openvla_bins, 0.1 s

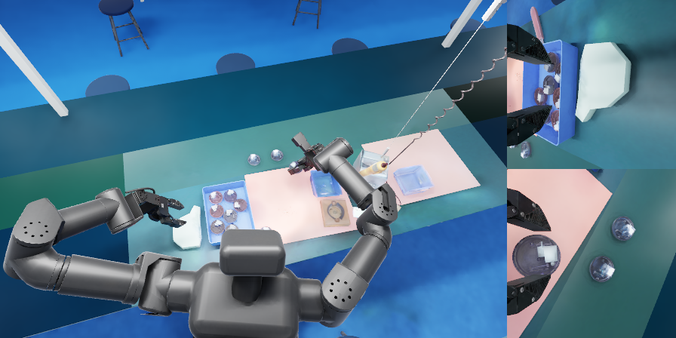R 196 -14 1352, -32 18 93, 72 -59 36, 63. L -286 186 1164, 47 32 82, -27 -84 48, 61. Camera 1272, 2 -50 -87

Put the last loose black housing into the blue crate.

115 139 121 127 121 117 125 128 128 128 128 128 128 142
